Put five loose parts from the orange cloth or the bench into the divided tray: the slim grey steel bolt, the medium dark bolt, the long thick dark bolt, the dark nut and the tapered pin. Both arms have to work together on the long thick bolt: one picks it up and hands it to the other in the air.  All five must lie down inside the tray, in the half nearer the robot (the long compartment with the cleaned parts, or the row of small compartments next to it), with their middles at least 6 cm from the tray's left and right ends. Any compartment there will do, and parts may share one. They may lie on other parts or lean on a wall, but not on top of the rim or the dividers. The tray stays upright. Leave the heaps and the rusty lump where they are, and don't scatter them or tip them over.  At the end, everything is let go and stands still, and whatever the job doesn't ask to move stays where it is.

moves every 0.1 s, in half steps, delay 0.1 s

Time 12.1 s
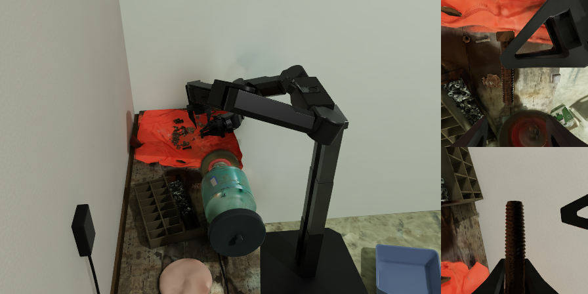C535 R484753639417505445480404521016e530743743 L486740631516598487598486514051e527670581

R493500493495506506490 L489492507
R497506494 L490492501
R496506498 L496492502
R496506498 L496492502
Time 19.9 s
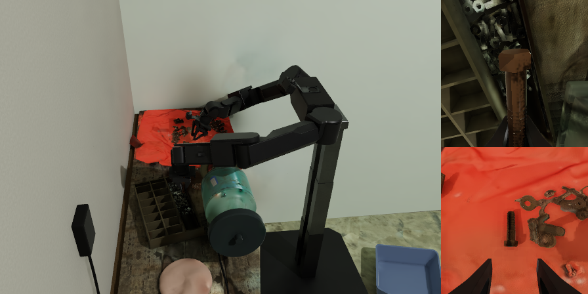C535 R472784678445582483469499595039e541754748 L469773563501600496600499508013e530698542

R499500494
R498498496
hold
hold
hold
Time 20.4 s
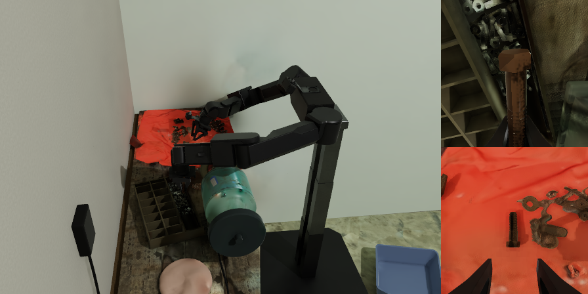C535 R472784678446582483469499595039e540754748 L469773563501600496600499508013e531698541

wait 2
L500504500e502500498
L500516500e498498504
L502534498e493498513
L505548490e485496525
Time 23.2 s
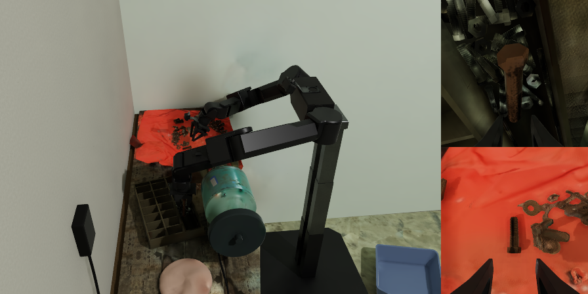C535 R469785677446582483470500595035e539755746 L469789558500600495600500505024e526697551

R469522487 L514474479
R471526489 L510420481502496498500
R475526491 L501372492506496503500e539446454
R482528496 L500342486515490510500e555438436
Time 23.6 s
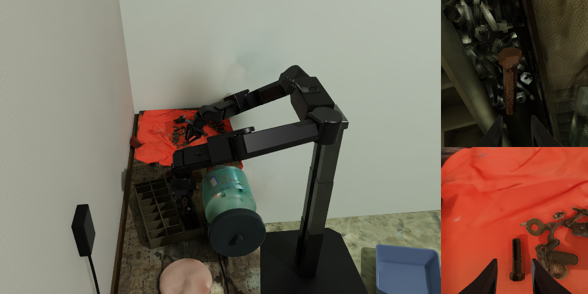C535 R463787674445581483471501596029e537757742 L470781557503600497600497508024e528694547

R488526497 L505348487533482512500
R494524497 L516364467531482509500
R498522496 L516378465531478509500
R502520496 L518408466527480507500e554482445
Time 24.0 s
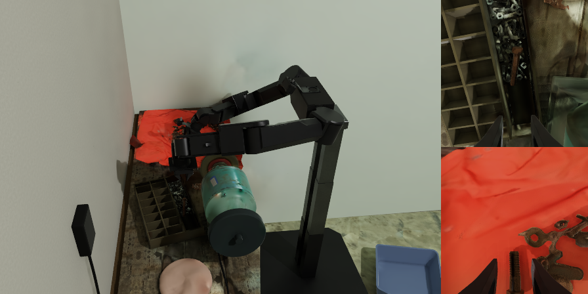C535 R460791674444581483472501596029e536757740 L470751557495597522598500522024e538681538

R506520497 L518430464518486504500e546498449
R508516499 L511454487520492504500
R506514497 L507470491508498505500
R506514497 L506478497
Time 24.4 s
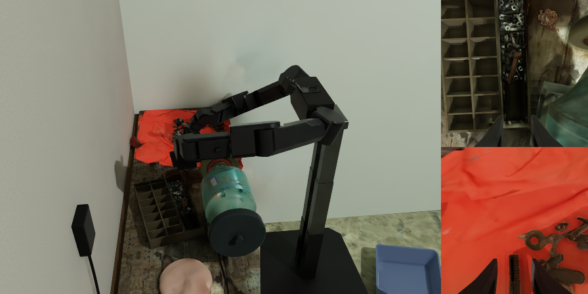C535 R459791674444581483472500596029e535758740 L473739552490593534595498532024e545679531

R508514497 L507484495e512508483
R508512497 L506490499e510512485
R506510499 L506494503
R506508499 L508504499
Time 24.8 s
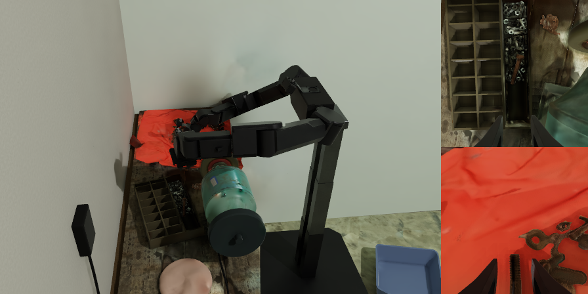C535 R460792673444581483471500596029e535758740 L472736552487593535594501533024e547678530

R504506500 L508504499
R502504500 L506504499
L504500500
hold
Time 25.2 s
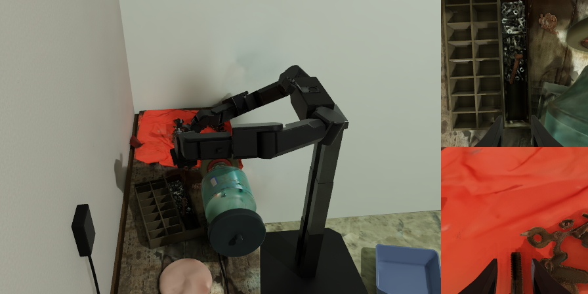C535 R460793673445582483471500596029e536758740 L473736552488593535595500533024e547679529

hold
hold
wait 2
R502506498
R502512498
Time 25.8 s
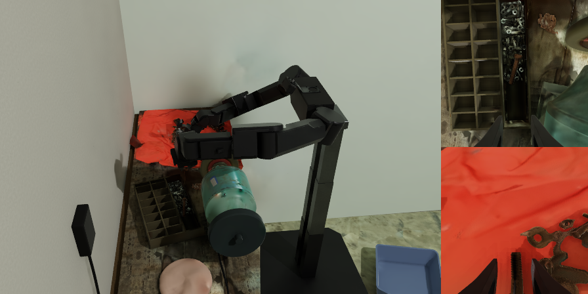C535 R460793673445582483471500596029e536758739 L473736552488593535595500532024e547679529

R502516498
R500518498
R498516500
R498514500
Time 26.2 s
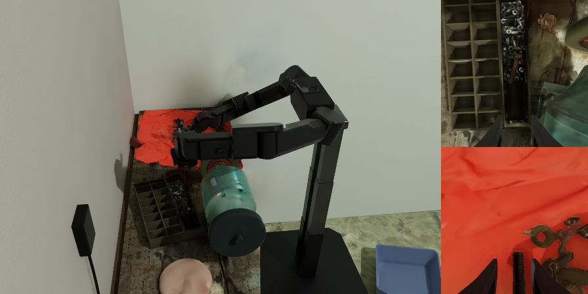C535 R461795673445582483471500596029e536759739 L473736552488593535595500532024e547679529

R500508500
hold
hold
hold
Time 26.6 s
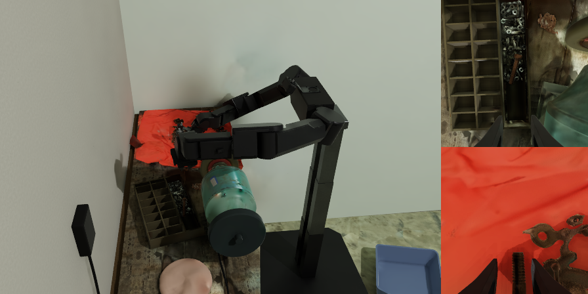C535 R461797673445582483471500596029e536760739 L473736552488593535595500532024e547679529

R498502500
R498504500
R498504502502500500470
R500502502502500500470
R500500500500500500486
R500500500500500500490
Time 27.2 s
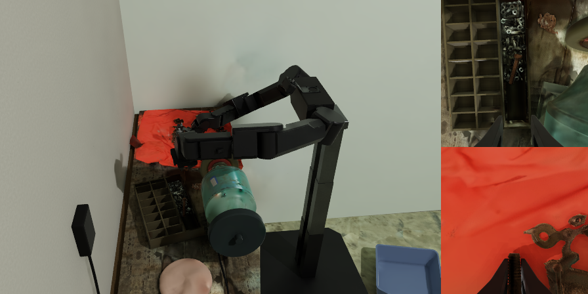C535 R461797673445582483471500596011e536760739 L473736552488593535595500532024e547679529

R500500502500500500490
R500500500500500500490
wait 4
R500488500
R500474500
R498442498
R496414498
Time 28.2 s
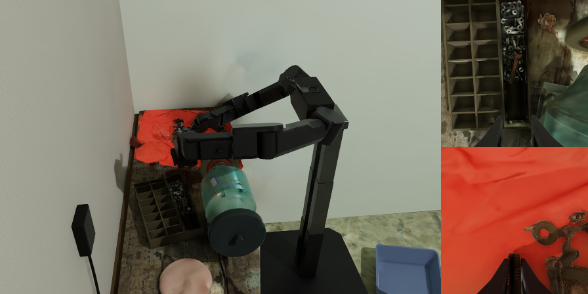C535 R462797673448584484471501596011e536759739 L473736552488593535595500532024e547679529

R485396456501480512490
R482402422504464519490
R487432396506456517490
R496460369506448515490
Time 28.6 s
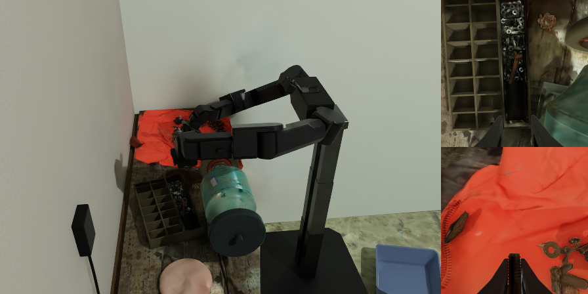C535 R460782663446581477456496590011e530753736 L473736552488593535595500532024e547679529

R490476370508450515490
R482482383511454513490
R480484385509454513490
R479486381508454515490
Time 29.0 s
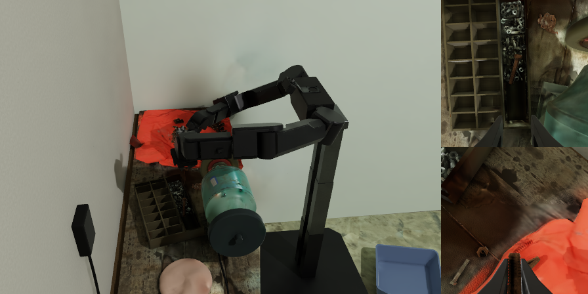C535 R460779636451578461425486565011e520749723 L473736552488593535595500532024e547679529

R480492383511454513490
R478492385511454513490e458462403
R476488389511458513490e463456399
R473490393509460513490
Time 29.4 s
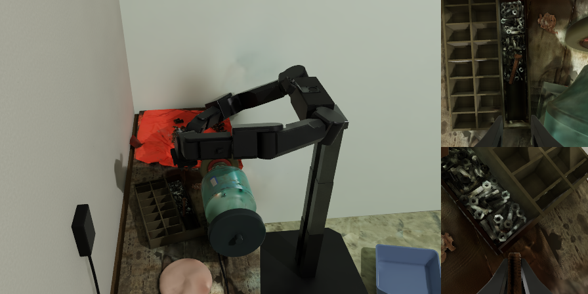C535 R460779609462577448408476531011e512743705 L473736552488593535595500532024e547679529

R472498402509464513490
R471506416511472511490
R476528439509484509490
R481540456505494507490
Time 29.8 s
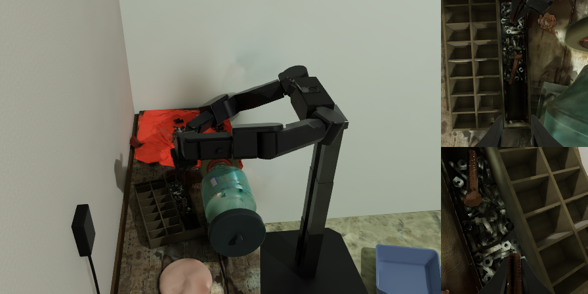C535 R459780587472576441405468503011e508734684 L473736552488593535595500532024e547679529

R486544476
R490540485
R495530491
R499524494
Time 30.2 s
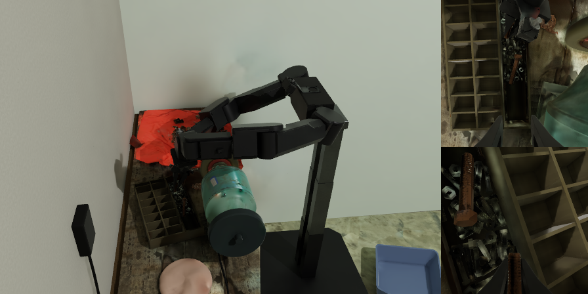C535 R458787581472576442406466500011e508734674 L473736552488593535595500532024e547679529

R496510500
R492500501
R494496503
R494496503
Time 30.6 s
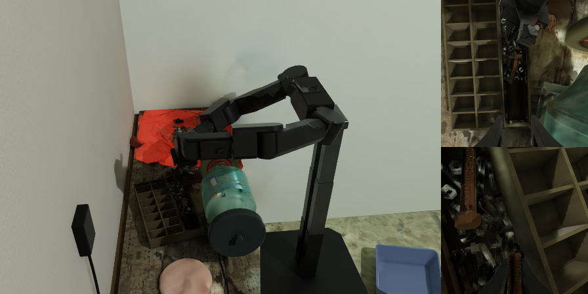C535 R459790580473577442406467501011e509735672 L473736552488593535595500532024e547679529

R496496502
R494496501
R496496502
R496496502
hold
R498498500502500500514
R498498502500500500512
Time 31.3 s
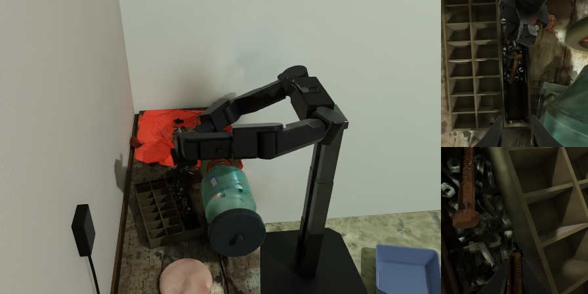C535 R458790580472577443406466501011e509735672 L473736552488593535595500532024e547679529

R498496500500500500510
hold
hold
hold
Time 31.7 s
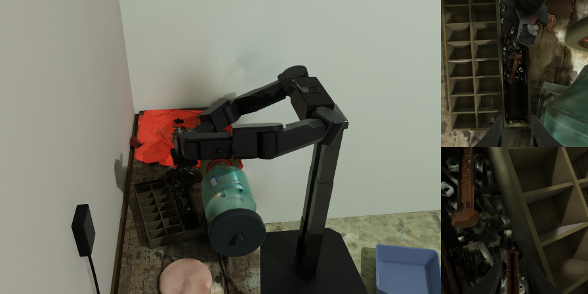C535 R458790580472577443406466501021e509734672 L473736552488593535595500532024e547679529

R497486506504492500500
R499474512508486501500
R486448533514474503500
R486432551520462504500
